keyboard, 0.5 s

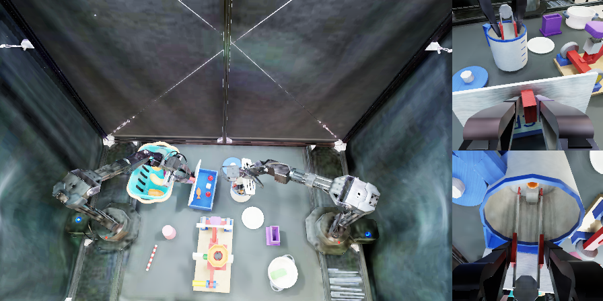R 60 1118 397, -53 85 0, 7 4 -100, 36. L -127 1113 414, 84 48 -27, -31 2 -95, 15. Camera 1247, 2 90 44, 100 -2 0

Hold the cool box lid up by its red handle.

R> x4 L> s1 x5
